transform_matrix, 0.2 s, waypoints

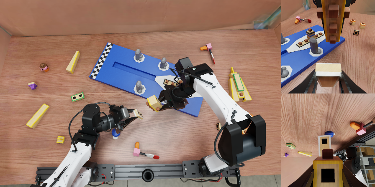R 255 -56 170, -25 64 -73, -95 -31 5, 32. L 224 55 162, 33 -90 -28, -94 -34 1, 31. Camera 32 32 909, 36 -1 -93, -4 -100 0
right matrix: 0.192 -0.950 -0.246 0.255 -0.706 -0.307 0.638 -0.056 -0.682 0.051 -0.730 0.170; gripper: 0.032
left matrix: 0.102 -0.940 0.327 0.224 -0.256 -0.342 -0.904 0.055 0.961 0.009 -0.276 0.162; gripper: 0.031

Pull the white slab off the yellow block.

right matrix: 0.211 -0.952 -0.222 0.259 -0.684 -0.306 0.662 -0.053 -0.698 0.012 -0.716 0.180; gripper: 0.018
left matrix: 0.118 -0.941 0.317 0.222 -0.257 -0.338 -0.906 0.054 0.959 0.025 -0.281 0.158; gripper: 0.017
